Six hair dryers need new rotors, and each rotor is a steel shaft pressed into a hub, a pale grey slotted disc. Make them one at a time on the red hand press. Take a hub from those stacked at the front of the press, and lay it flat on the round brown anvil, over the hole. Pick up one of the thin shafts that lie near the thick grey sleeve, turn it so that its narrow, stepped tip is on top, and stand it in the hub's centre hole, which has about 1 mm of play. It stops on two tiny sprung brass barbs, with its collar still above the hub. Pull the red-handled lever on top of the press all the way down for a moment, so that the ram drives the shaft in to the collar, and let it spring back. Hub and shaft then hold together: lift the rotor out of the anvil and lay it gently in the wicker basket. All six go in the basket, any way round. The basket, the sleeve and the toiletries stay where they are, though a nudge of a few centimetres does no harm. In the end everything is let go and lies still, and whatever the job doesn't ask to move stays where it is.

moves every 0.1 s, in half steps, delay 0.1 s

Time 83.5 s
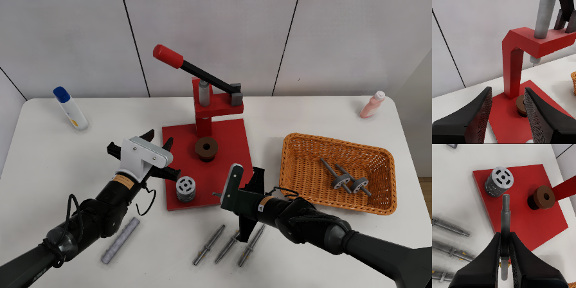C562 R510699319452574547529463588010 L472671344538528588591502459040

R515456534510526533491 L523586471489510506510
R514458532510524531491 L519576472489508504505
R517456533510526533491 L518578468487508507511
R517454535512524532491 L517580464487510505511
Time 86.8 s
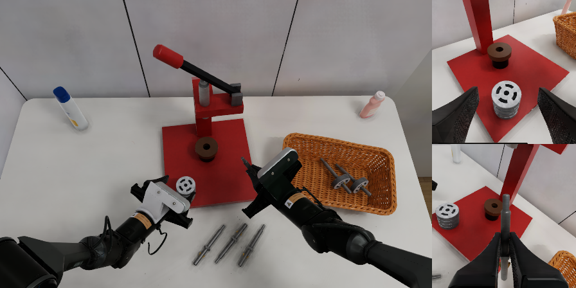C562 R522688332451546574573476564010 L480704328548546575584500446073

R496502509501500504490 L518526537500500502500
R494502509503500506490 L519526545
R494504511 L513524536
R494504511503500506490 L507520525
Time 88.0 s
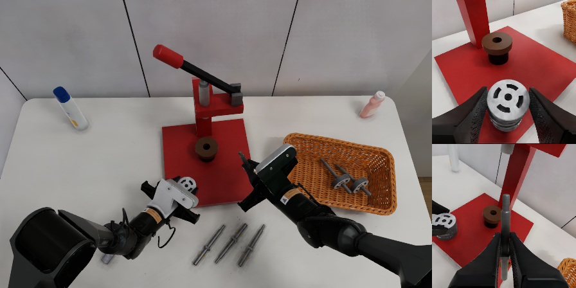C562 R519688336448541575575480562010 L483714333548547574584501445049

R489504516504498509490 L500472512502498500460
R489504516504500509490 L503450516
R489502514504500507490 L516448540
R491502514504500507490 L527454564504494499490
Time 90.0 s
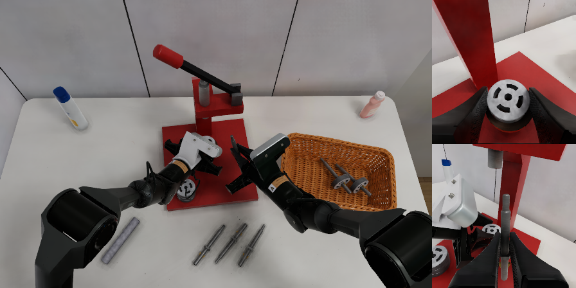C562 R512690347444525579579491560010 L496712363544547576586501449049

R487502515504500509490 L503492504502500498519
R487504517502500510490 L491486485502500498516
R487504517502500510490 L479482465
R489504514502500510490 L461478447500500500492
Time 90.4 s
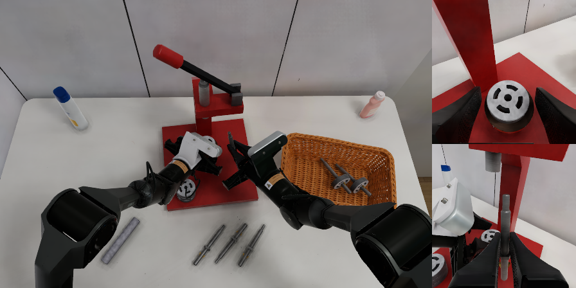C562 R511690350443522579580493560010 L496712362545546577586501449067

R490504512504500509490 L449470437500500500492
R492504510504498507490 L450470441502500500495
R490502512502498508490 L448472445502500500483
R490502512502500510490 L450476453502500500484
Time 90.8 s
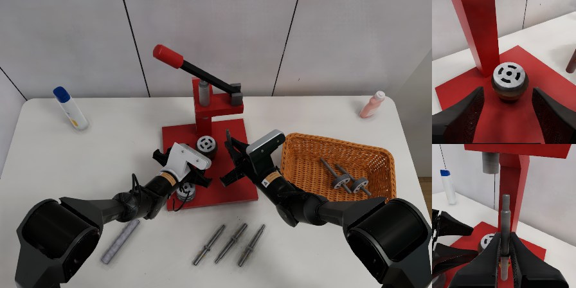C562 R509690352442519580580495559010 L489708352545547576586501449055

R490502512502500508490 L455480458502500500492
R492504510504498507490 L462484465
R493504507501500506490 L472486473
R489504508501500506490 L477488478500500498491
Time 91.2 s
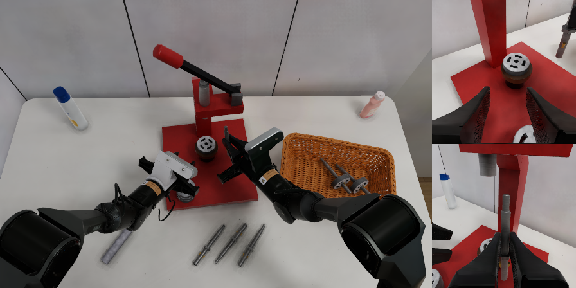C562 R508691354442516580581498559010 L481706347544547577586502449044

R483504509 L480488480500500498491
R484504511 L482490481500500498495
R483506509501498504490 L484490483
R483508507501500504490 L484490483
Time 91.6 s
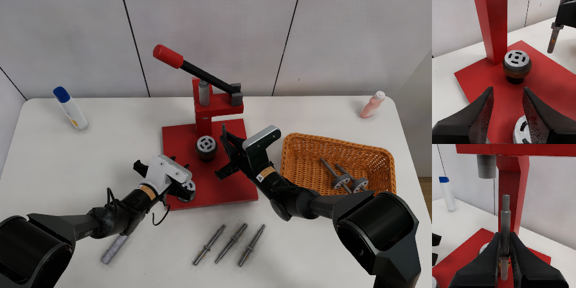C562 R506690356442514580581498559010 L479705344545547576586501449035

R483508507 L484490483
R485506505501500504490 L485492485
R491504504 L489494488
R494504501 L494494491
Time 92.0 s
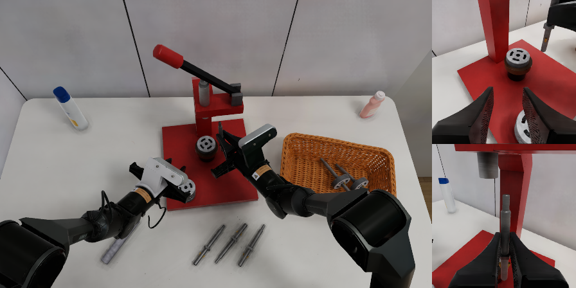C562 R504691358442514580581499559010 L477704342545547576586501449035

R496504499 L497494494
R496502499 L497494494
R498504498 L497494494
R498504498 L497494494
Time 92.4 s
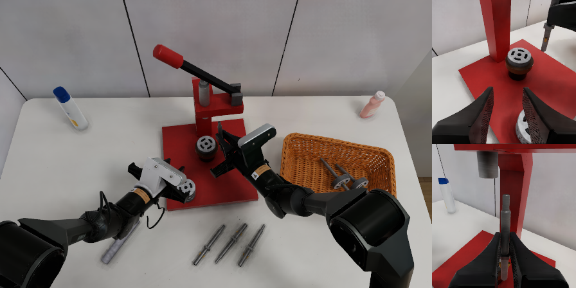C562 R504691358442514580581499559010 L476704342545546576586501449035

R498502498 L497496496
hold
hold
hold
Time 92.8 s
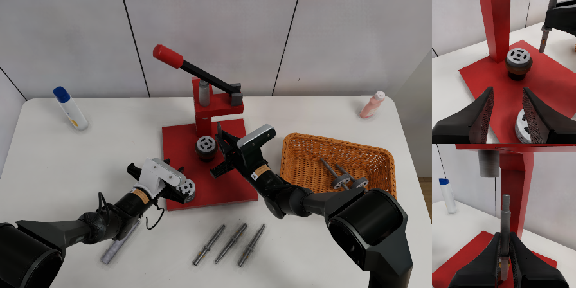C562 R503691358442513580581499559010 L476703342545546577586501449035

hold
R489500506
R478500512500500502490
R471500518
R473502518
R476504515
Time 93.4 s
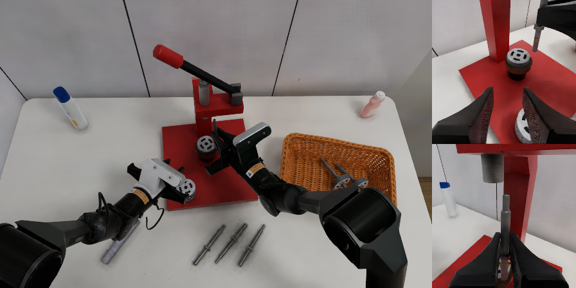C562 R500691360441511580581500559010 L476703341545546577586501449035

R483506509
R487506509498500498490
R487506509
R485506509
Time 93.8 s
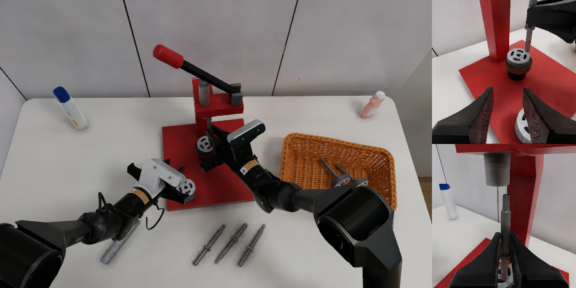C562 R497691362441510580581501559010 L476703341545546577586501449035

R483504509
R487504509
R493504505
R498506502
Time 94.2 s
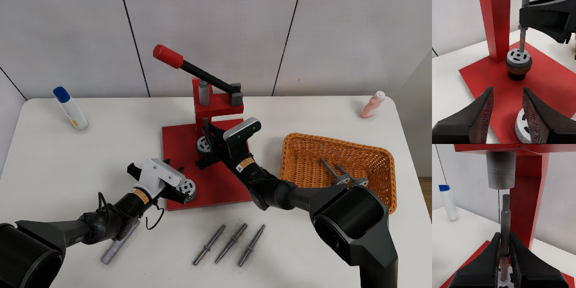C562 R495691363441510580581502559010 L476703341545546577586501449035

R500506500
R500506500
hold
hold
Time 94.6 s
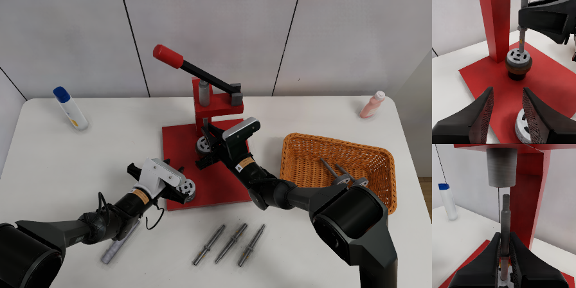C562 R495691363441511580581501559010 L476703341545546577586501449035

hold
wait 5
R496502503498500502490
R493508504
R493512504
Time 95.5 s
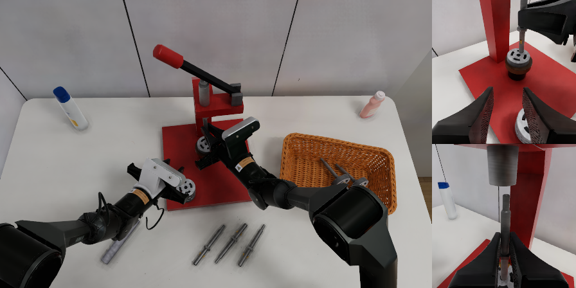C562 R494692363441512580581501559010 L476703341545546577586501449035

R496516501
R498514500
R500512500
R502514500501500506490
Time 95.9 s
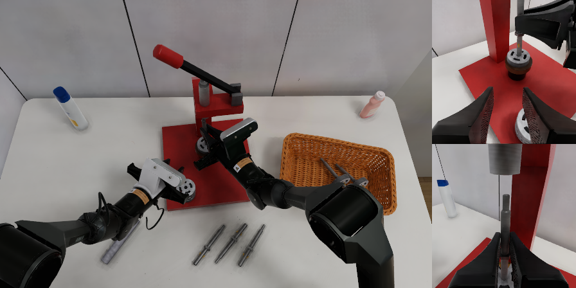C562 R494694364441512580581501559010 L476703341545546577586501449035

R504516497501500506490
R504512497504500507490
R506508497505500507490
R507510496505500507490
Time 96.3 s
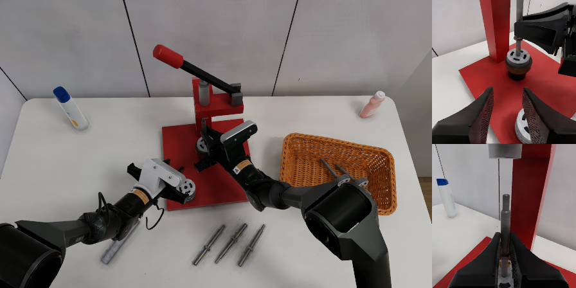C562 R493696364441510580581501559010 L476703341545546577586501449035

R509514496503500506490
R509518494
R509522494501500504490
R507518495
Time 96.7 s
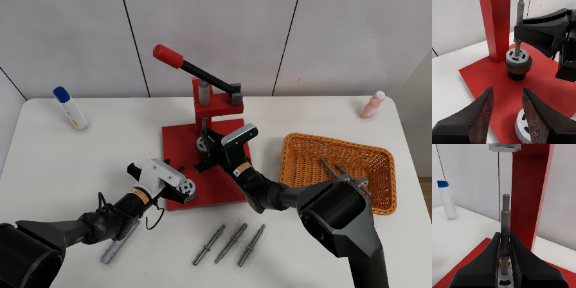C562 R494697364441507581581502559010 L476703341545546577586501449035

R507514495
R507508496
R507506496
R507506496
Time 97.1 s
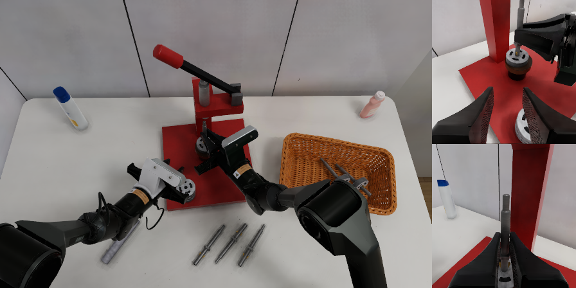C562 R494699363441506581581502559010 L476703341545546577586501449035

R507506496
R506504497
R502504498
hold
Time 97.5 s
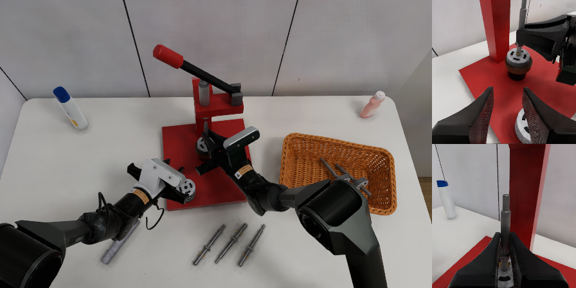C562 R495699363441506581581503559010 L476703341545546577586501449035

hold
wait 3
R500500498502500500520 L502476502504500499500
R500500498500500500520 L503452504509500496500
R500500498500500500516 L505428507513498493493
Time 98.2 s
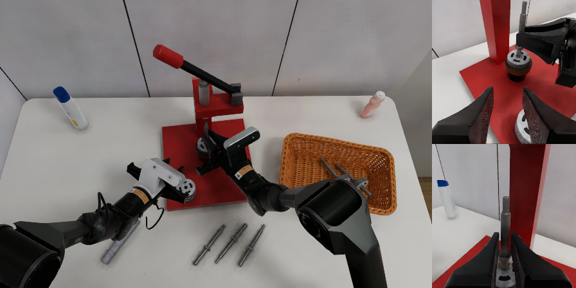C562 R495699363441505581581503559020 L476701342545544577586501449035

R500504498 L506420509513498493493
R500504500 L508414509513498493500
R508502488 L508412509513500493494
R516500478 L510410510513500493495
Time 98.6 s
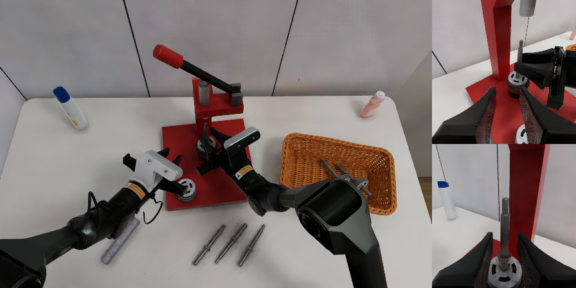C562 R495699363441505581581503559029 L477688343546536581587501450027

R523496471 L510412510513498493500
R517488480 L509438506507500495500
R522490477497500496500 L509438506507500495495
R529494470490500492500 L509432506509500494495
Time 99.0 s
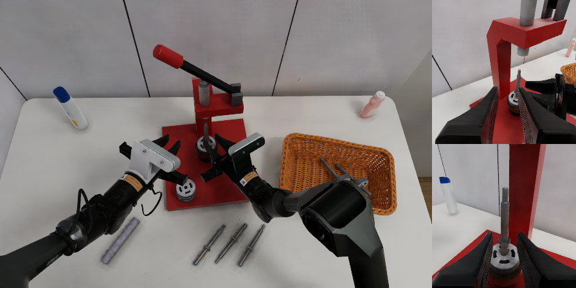C562 R498700359441508580581503559029 L477675345547527584587501451023

R537500462486500489500 L510416508513500493500
R528502474488500490500 L509436506509500496500
R517504484492500491500 L509436506509498494495
R509502492495500495500 L509430506509498494495
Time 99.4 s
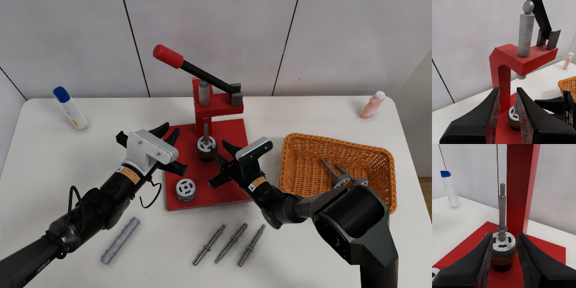C562 R503700354442515580581503559029 L478663346548520586587501451018

R509502494495500495500 L510416508513498493500
R506502497 L509436506509500496500
R507502496 L509434504509500496495
R507502496497500496500 L509428506509500496495
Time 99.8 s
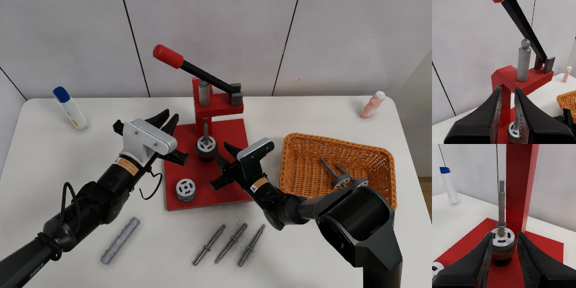C562 R504700353442518579581502559029 L479652348547512587588501452014

R507500495497500494500 L511414506513500493500
R506500497 L509434504509500496500
R506500497497500494500 L509434504509500494500
R507502496497500494500 L509430506509500494500
